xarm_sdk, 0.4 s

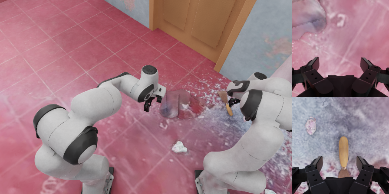R 489 -574 96, 0 0 -100, -10 99 0, 68. L 397 36 241, 0 0 -100, -96 27 0, 83. Camera -146 27 1191, 53 3 -85, 3 -100 -1
right.set_servo_cartesian([489.4, -574.4, 96.5, 179.9, -0.2, -174.0])
right.set_gripper_position(676)
left.set_servo_cartesian([397.1, 35.9, 241.4, 180.0, -0.1, -105.9])
left.set_gripper_position(835)

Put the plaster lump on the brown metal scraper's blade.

right.set_servo_cartesian([361.2, -684.2, 79.9, 179.9, -0.2, -198.9])
right.set_gripper_position(680)
left.set_servo_cartesian([397.0, 36.2, 241.3, 179.9, -0.1, -105.9])
left.set_gripper_position(834)
